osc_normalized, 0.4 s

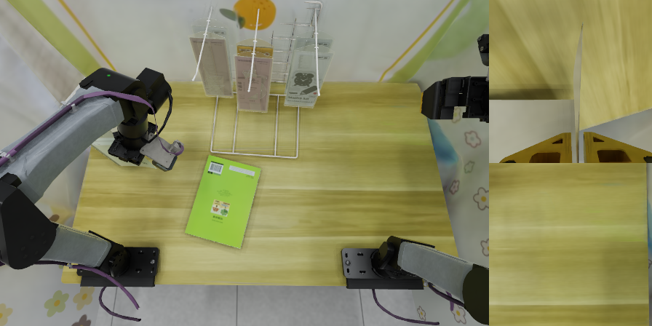R 271 -369 317, 48 1 -88, 0 -100 -1, 93. L 245 276 131, -6 31 -95, -95 28 16, 2. Camera 3 0 749, 33 2 -94, 1 -100 -2

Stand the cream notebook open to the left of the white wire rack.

[0.000, 0.000, 0.000, 0.000, 0.000, 0.000, -1.00, 0.114, 0.092, -0.119, 0.182, -0.138, -0.090, 1.00]
